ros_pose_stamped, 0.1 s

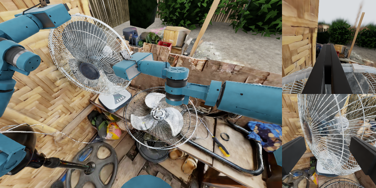R 660 178 488, 57 78 -25, 81 -59 1, 69. L 767 400 678, 99 -8 8, -8 -100 4, 0. Camera 270 4 727, 64 14 -76, 13 -99 -7
right_pose: {position: {x: 0.6603, y: 0.1778, z: 0.4876}, orientation: {x: -0.703, y: -0.360, z: -0.547, w: 0.276}}
right_gripper: {position: 0.0686}
left_pose: {position: {x: 0.7669, y: 0.3999, z: 0.6780}, orientation: {x: 0.676, y: -0.012, z: 0.735, w: 0.046}}
left_gripper: {position: 0.0000}

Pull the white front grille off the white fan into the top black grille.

right_pose: {position: {x: 0.6595, y: 0.1775, z: 0.4849}, orientation: {x: -0.704, y: -0.361, z: -0.546, w: 0.276}}
right_gripper: {position: 0.0680}
left_pose: {position: {x: 0.7679, y: 0.4000, z: 0.6761}, orientation: {x: 0.677, y: -0.011, z: 0.734, w: 0.047}}
